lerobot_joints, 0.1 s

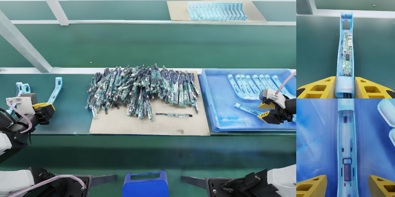R joints -43 116 78 -60 -23 -107, 290 -489 34, 18 38 -91, 89 -46 -2, 46. L joints 42 94 16 44 37 21, 303 451 47, 89 0 -45, 1 -100 2, 20. Camera 57 -1 559, 49 1 -87, 2 -100 -1
{"right_j1.pos": -43.0, "right_j2.pos": 116.4, "right_j3.pos": 77.7, "right_j4.pos": -59.8, "right_j5.pos": -23.1, "right_j6.pos": -106.6, "right_grip.pos": 49, "left_j1.pos": 42.2, "left_j2.pos": 94.3, "left_j3.pos": 15.8, "left_j4.pos": 44.1, "left_j5.pos": 37.3, "left_j6.pos": 20.6, "left_grip.pos": 22}

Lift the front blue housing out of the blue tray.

{"right_j1.pos": -43.1, "right_j2.pos": 116.8, "right_j3.pos": 77.1, "right_j4.pos": -59.5, "right_j5.pos": -23.1, "right_j6.pos": -107.9, "right_grip.pos": 49, "left_j1.pos": 42.2, "left_j2.pos": 96.6, "left_j3.pos": 15.6, "left_j4.pos": 44.9, "left_j5.pos": 37.3, "left_j6.pos": 20.6, "left_grip.pos": 9}
